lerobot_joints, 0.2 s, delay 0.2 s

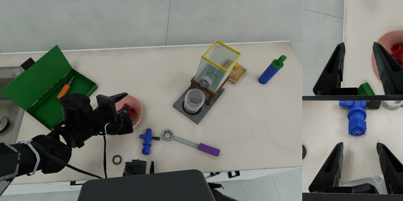R joints 77 141 -86 40 -67 93, 219 9 43, 81 -22 -54, -23 -97 6, 41. L joints -36 102 -48 -35 -7 74, 375 51 202, 64 -64 -42, -57 -3 -82, 38. Camera 98 -2 722, 47 -4 -88, -9 -100 0
{"right_j1.pos": 77.3, "right_j2.pos": 141.4, "right_j3.pos": -86.3, "right_j4.pos": 39.7, "right_j5.pos": -67.4, "right_j6.pos": 92.9, "right_grip.pos": 39, "left_j1.pos": -36.3, "left_j2.pos": 101.6, "left_j3.pos": -48.3, "left_j4.pos": -35.5, "left_j5.pos": -6.8, "left_j6.pos": 73.7, "left_grip.pos": 36}

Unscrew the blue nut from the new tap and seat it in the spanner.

{"right_j1.pos": 77.5, "right_j2.pos": 140.7, "right_j3.pos": -86.8, "right_j4.pos": 38.1, "right_j5.pos": -67.0, "right_j6.pos": 92.6, "right_grip.pos": 40, "left_j1.pos": -33.3, "left_j2.pos": 100.0, "left_j3.pos": -40.3, "left_j4.pos": -53.1, "left_j5.pos": -20.7, "left_j6.pos": 97.2, "left_grip.pos": 35}
